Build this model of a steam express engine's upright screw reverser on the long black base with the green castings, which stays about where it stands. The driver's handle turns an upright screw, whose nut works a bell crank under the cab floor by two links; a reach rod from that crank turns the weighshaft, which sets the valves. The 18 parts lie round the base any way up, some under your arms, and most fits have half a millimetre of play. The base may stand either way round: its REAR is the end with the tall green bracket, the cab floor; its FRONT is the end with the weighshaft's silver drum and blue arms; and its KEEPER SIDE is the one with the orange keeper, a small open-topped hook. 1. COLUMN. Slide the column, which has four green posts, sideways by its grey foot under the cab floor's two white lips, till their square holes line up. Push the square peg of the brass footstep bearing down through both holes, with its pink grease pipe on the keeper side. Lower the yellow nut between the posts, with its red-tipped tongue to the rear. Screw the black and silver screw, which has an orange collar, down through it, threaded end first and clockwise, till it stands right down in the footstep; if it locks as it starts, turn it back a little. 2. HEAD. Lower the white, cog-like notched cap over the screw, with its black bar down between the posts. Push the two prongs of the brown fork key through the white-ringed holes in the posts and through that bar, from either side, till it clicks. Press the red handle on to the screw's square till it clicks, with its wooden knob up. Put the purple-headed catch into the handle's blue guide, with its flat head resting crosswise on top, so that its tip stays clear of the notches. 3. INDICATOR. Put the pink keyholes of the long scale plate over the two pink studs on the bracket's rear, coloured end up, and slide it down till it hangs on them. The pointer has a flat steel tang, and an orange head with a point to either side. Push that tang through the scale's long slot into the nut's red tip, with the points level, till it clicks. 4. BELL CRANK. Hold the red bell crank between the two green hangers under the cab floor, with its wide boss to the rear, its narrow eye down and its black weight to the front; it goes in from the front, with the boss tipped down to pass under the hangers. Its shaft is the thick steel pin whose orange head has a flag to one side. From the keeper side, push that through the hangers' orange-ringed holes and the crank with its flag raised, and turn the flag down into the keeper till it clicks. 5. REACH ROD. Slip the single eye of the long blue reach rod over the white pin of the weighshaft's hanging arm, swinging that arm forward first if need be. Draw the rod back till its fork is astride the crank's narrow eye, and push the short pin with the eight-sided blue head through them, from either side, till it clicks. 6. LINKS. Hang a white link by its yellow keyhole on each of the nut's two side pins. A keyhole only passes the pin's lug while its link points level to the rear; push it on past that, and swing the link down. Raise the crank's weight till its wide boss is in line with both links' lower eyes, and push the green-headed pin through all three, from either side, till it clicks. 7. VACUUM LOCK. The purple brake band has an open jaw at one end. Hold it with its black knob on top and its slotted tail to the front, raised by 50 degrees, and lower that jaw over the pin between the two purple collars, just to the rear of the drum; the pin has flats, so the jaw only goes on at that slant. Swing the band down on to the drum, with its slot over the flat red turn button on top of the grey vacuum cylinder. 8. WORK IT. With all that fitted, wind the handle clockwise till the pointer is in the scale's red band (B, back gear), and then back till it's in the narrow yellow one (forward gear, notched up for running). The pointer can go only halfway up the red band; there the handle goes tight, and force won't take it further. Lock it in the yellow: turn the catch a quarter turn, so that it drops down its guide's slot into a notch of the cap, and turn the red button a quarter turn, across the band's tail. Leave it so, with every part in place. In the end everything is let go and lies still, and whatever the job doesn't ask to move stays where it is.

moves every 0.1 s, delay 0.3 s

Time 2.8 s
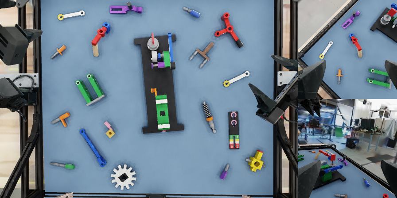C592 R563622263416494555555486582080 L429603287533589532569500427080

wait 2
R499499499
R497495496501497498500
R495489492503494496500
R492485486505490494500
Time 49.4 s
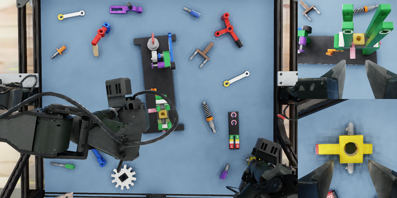C592 R584671188524597490466499406045 L490629234551586507512501401027

R501502499
R501503500
R501502500
R501502500
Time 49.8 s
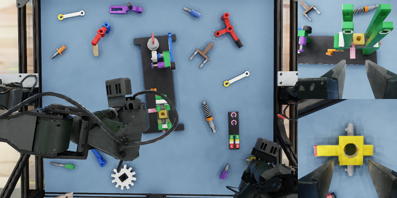C592 R585672188524597490466499406045 L490629234551586507512501401027

R501503500
R501503500
R501502500
R501503500
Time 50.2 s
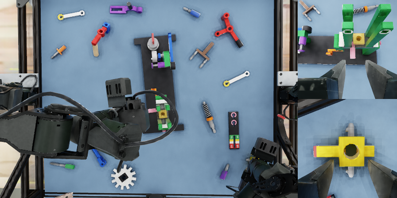C592 R585673188524597490466499406045 L490629234551586507512501401027

R500503499
R501503500
hold
hold
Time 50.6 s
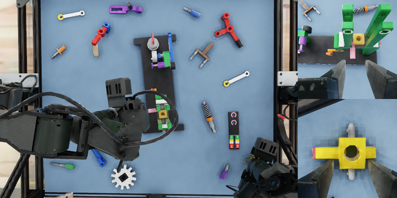C592 R585674188524597491466499406045 L491629234551586507512501401027

hold
hold
R500500500500500500460
R500499500500500500460
R500499500500500500467
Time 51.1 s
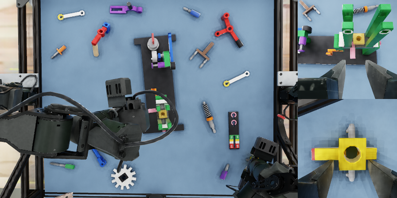C592 R585675188524597491466499406045 L491629234551586507512501401027

R500500500500500500470
R499499499499500500470
R499500499500500500470
R500489500
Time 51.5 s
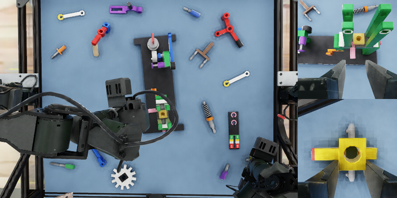C592 R585675188524596490466499406031 L490629234551586507512501401027

R501478501
R501472501
R501472501
R500483501
R500495500
hold
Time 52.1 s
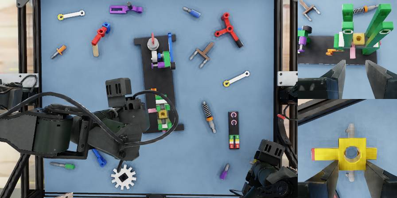C592 R585666188524597490466499406031 L490629234551586507512501401027

hold
hold
hold
hold
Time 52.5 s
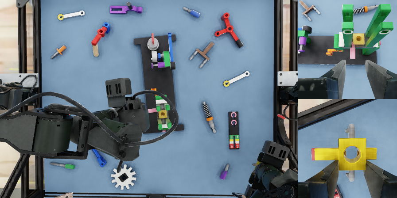C592 R585663188524597490466499406031 L491629234551586507512501401027

R497499501500502500490
R490497504501508500490
R478493507501517500490
R466489511501525500490
R457485517502532500490
R451483526502538499490
R448481534502543499490
R446479543502547499490
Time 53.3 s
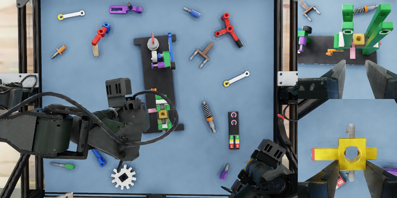C592 R575660191521597486443500418031 L491629234551586507512501401027

R448477552501550498490
R452476559501552498490
R458476565500552498490
R467477570500550498490
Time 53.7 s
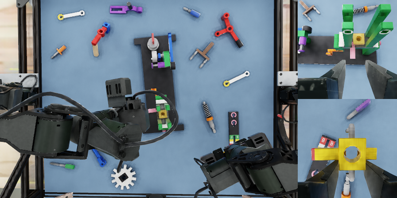C592 R554653205511597479406503466031 L491629234551586507512501401027

R475478571500548497490
R483479569499546498490
R490481564499542498490
R496483557499536499490
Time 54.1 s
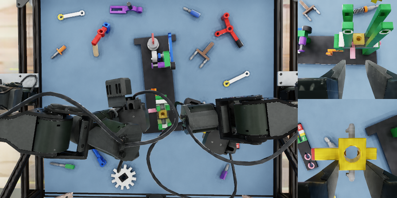C592 R537644231498597477407506536031 L491629234551586507512501401027

R500486546499529499490
R502490534499522500490
R502494519499513500490
R501497507500505500490
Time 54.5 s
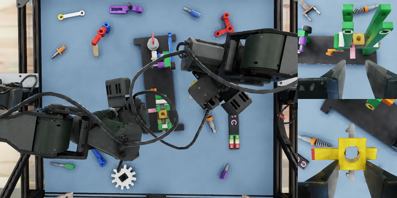C592 R533636255488597480440509579031 L491629234551586507512501401027

R500499502
hold
hold
hold
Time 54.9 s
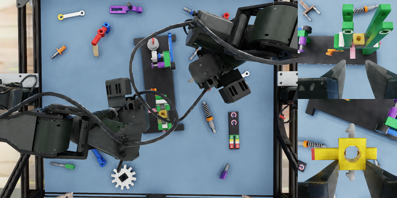C592 R533635262485597481453510588031 L490629234551586507512501401027

R491499498497502501490
R469501494489507504490
R442503489479513507490
R425505486472516508490
R426505486470516507490
R439505488473512504490
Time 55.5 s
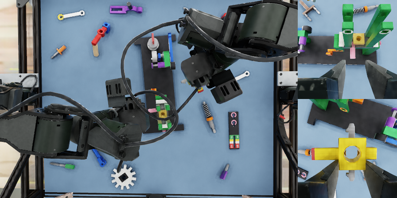C592 R525635260481594473458517589031 L490629234551586507512501401027

R460503492482508502490
R483501497492503501490
R496500500
hold
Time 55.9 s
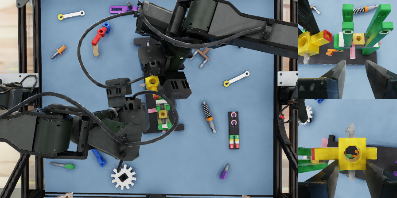C592 R499638254468578446475548584031 L490629234551586507512501401027

hold
hold
hold
hold
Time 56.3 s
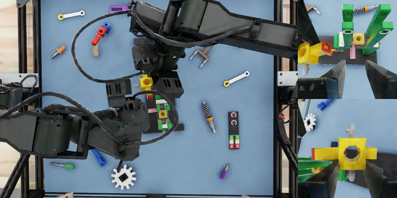C592 R496638254466576444476551583031 L490629234551586507512501401027

L500500501502501499500
L500502504507503498500
L500503507514507495500
L499504510521510493500
L497504512527512492500
L494503513531512492500
L490502515533511493500
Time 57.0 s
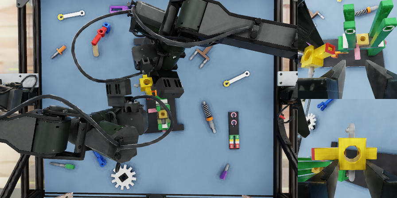C592 R496638254466575444476551583031 L490630236555582515506513401027

L487500515533509494500
L484500515531507496500
L482499514528504497500
L482498512524502498500
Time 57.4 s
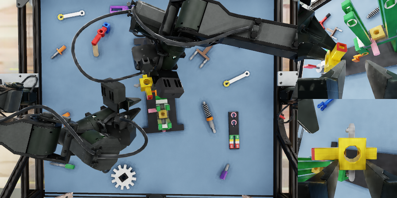C592 R496638254466575444476551583031 L487631241567565536494553415027

L485499509518501499500
L491499506511501499500
L496500503504500500500
hold
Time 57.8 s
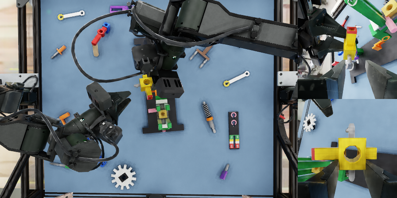C592 R496638254466575444476551583031 L481631246571547553491580441027

hold
hold
hold
hold
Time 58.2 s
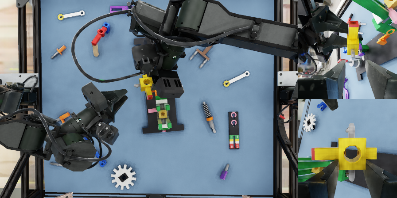C592 R496638254466575444476551583031 L479630247571543555491584446027

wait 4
L501501501500500500493
L502502502500500500493
L503502503500500500495
L504503503
L503503503
L503502503
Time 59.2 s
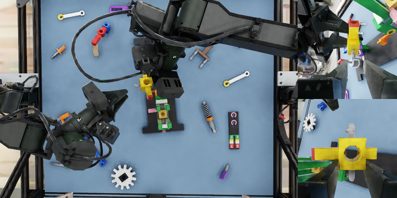C592 R496638254466575444476551583031 L480631248571543555492584446021

L503502503
L504503502
L502502501500501500500
L502501502
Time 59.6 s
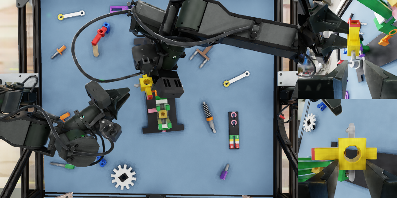C592 R496638254466575444476551583031 L481631249571543555492584446021

L503501502
L504502502
L504503503
L504501503
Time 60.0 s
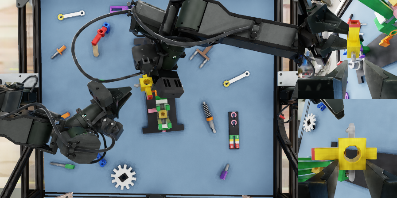C592 R496638254466575444476551583031 L482632249572543555491584446021

L503501503
L503502503
L504502502
L504502502
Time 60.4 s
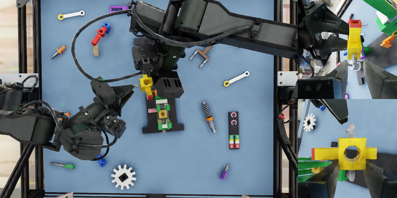C592 R496638254466575444476551583031 L483633251572543555491584446021

L504501502
L503501503
L503501503
L504502502
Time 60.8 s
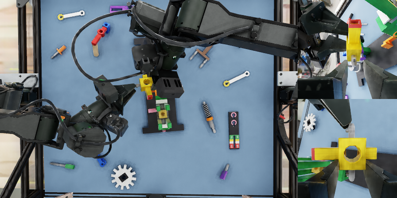C592 R496638254466575444476551583031 L485634252572543555491584446021

L504501502
L504501503
L504502502
L503501501
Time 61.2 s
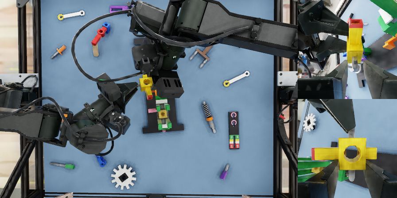C592 R496638254466575444476551583031 L486635253572543555491584446021

hold
hold
hold
L500499500501500500479
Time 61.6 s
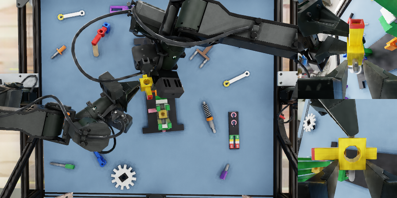C592 R496638254466575444476551583031 L487635254572543555491584446021

L500499499501500500479
L500500500500500500491
L500499500500500499493
L500499499500501499493
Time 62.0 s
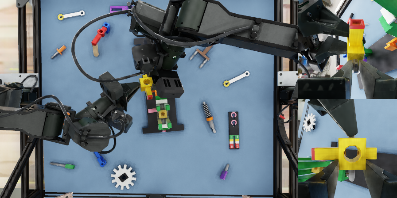C592 R496638254466575444476551583031 L487635254572543555491584446009

L500500499500501500493
hold
hold
hold
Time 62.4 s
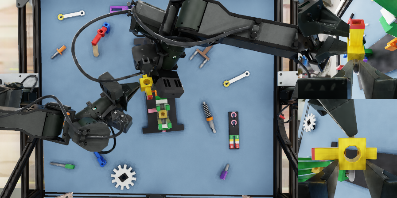C592 R496638254466575444476551583031 L487635254572542555492584446008

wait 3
R501500500500500500516
R501500500500500500516
R500501500500500500514
hold
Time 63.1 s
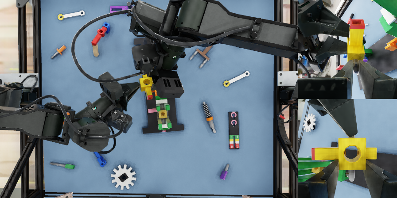C592 R496638254466575444476551583031 L487635254572542555491584446008

hold
hold
hold
R502495504
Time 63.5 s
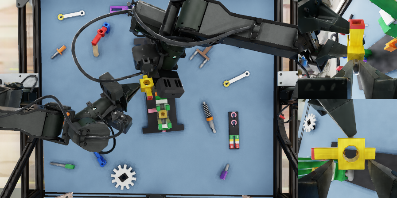C592 R496638254466575444476551583045 L487635253572543554491584446008

R504491507
R506488509
R506488508
R507484510
R509481513
R506488508
